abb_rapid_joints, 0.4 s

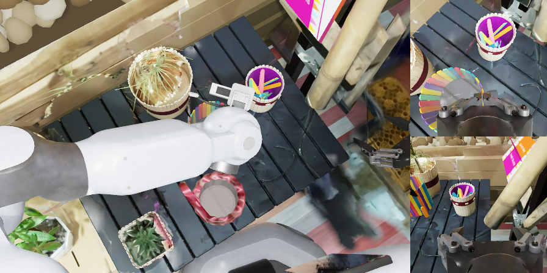R joints -118 51 43 114 32 -6 -13, 291 -324 201, 76 24 -60, 28 -96 -3, 90. L joints -7 -70 84 -95 -114 22 -49, 400 -50 140, 28 -21 -94, -59 -81 0, 3. Camera 162 103 1036, 26 -9 -96, -32 -95 0
T_ROB_R: MoveAbsJ [-118.4,51.4,42.7,113.7,32.4,-5.8,-13.2], vmax, fine, tool0;
T_ROB_R: g_MoveTo 89.8;
T_ROB_L: MoveAbsJ [-6.6,-70.0,84.4,-94.6,-114.0,21.8,-48.6], vmax, fine, tool0;
T_ROB_L: g_MoveTo 2.8;

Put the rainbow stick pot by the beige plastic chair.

T_ROB_L: MoveAbsJ [-8.9,-61.6,86.5,-99.7,-110.7,22.3,-45.0], vmax, fine, tool0;
T_ROB_L: g_MoveTo 0.0;
